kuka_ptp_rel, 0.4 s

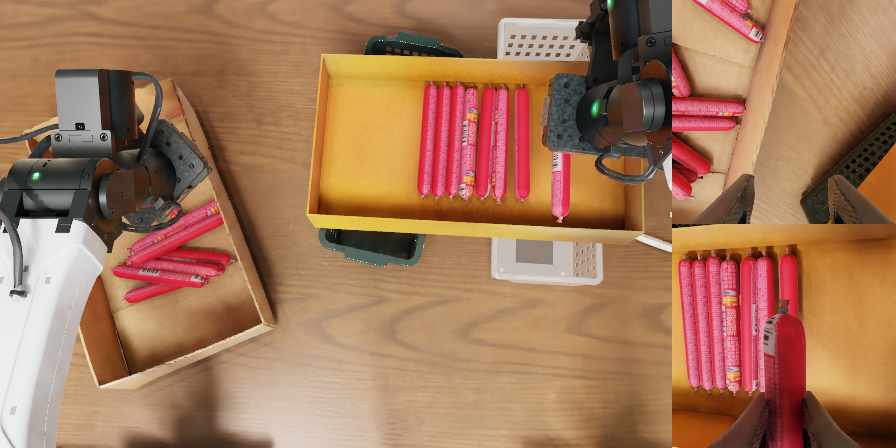R joints 9 104 99 -69 -9 14, 392 -174 224, 28 18 -94, -6 -98 -20, 16. L joints -1 89 74 -53 7 -43, 359 231 183, 37 -11 -92, 61 -72 33, 36. Camera 144 -3 875, 21 9 -97, 2 -100 -9

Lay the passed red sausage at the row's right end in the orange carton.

R: PTP_REL {A1 -1.07, A2 0.00, A3 -1.76, A4 1.02, A5 4.67, A6 -2.73}
R: GRIP(10.2)
L: PTP_REL {A1 0.34, A2 -0.18, A3 -3.43, A4 3.12, A5 -8.33, A6 -4.99}
L: GRIP(36.4)
